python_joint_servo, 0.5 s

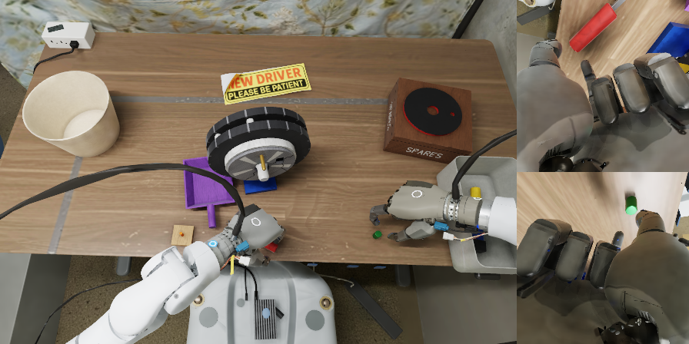R joints -74 -69 4 -94 -31 54 19, 360 -290 59, -15 11 -98, -77 -64 5, 29, tips -36 -153 234, -33 -192 234, -9 -152 134, 12 -153 130, 32 -156 123. L joints 67 43 36 -137 64 5 -35, 313 -20 54, -3 -7 -100, 88 -47 0, 33, tips -54 148 228, -54 191 229, -23 155 128, -2 156 126, 18 165 120. Camera 163 4 823, 41 0 -91, 0 -100 0
right.servo_j([-1.298, -1.199, 0.068, -1.641, -0.538, 0.945, 0.327])
right.gripper.move(0.029)
right.move_thumb(-0.036, -0.153, 0.234)
right.move_index(-0.033, -0.192, 0.234)
right.move_middle(-0.009, -0.152, 0.134)
right.move_ring(0.012, -0.153, 0.130)
right.move_little(0.032, -0.156, 0.123)
left.servo_j([1.163, 0.751, 0.633, -2.385, 1.109, 0.084, -0.606])
left.gripper.move(0.033)
left.move_thumb(-0.054, 0.148, 0.228)
left.move_index(-0.054, 0.191, 0.229)
left.move_middle(-0.023, 0.155, 0.128)
left.move_ring(-0.002, 0.156, 0.126)
left.move_little(0.018, 0.165, 0.120)

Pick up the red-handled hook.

right.gripper.move(0.032)
right.move_index(-0.033, -0.191, 0.234)
left.servo_j([1.164, 0.743, 0.648, -2.355, 1.122, 0.077, -0.580])
left.gripper.move(0.035)
